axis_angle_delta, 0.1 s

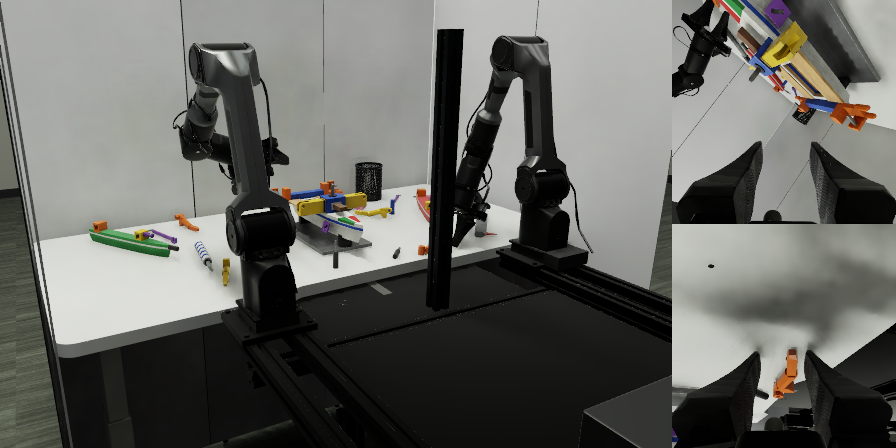R 191 -228 17, -12 46 -88, -96 -29 -1, 38. L 391 107 190, 25 -90 -36, 71 42 -57, 41. Camera -816 626 453, 84 -46 -29, -49 -87 -1

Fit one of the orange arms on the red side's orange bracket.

right position: -1.3 0.9 0.0; rotation: 0.46 0.84 0.28 2.2; gripper: 3.9
left position: 0.0 0.0 0.0; rotation: -0.01 -0.87 -0.49 0.1; gripper: 4.2
